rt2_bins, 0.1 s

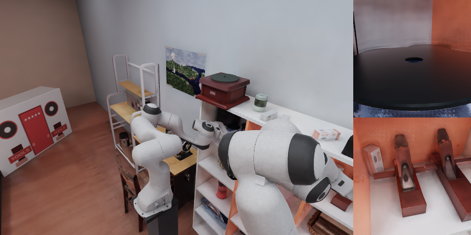R 468 -291 216, 69 -19 -70, -26 -96 0, 55. L 656 368 73, 81 -52 -27, -54 -84 1, 75. Camera -411 -365 842, 54 70 -47, 79 -61 0

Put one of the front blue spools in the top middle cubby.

0 128 128 128 128 128 128 76 116 128 129 128 128 124 26
